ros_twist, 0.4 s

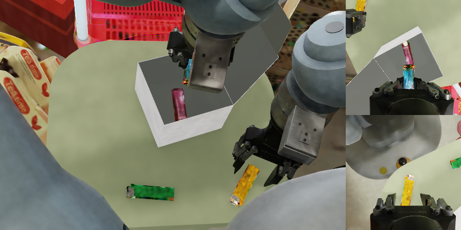R 229 -43 543, -10 5 -99, 43 90 0, 53. L 386 60 634, 31 -7 -95, 22 97 0, 21. Camera 0 199 1207, 46 -16 -88, -8 -99 14

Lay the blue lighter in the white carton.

right_twist: {linear: {x: 0.000, y: 0.000, z: 0.000}, angular: {x: 0.00, y: 0.00, z: 0.00}}
right_gripper: {position: 0.052}
left_twist: {linear: {x: -0.003, y: 0.000, z: -0.166}, angular: {x: 0.00, y: 0.01, z: 0.00}}
left_gripper: {position: 0.009}
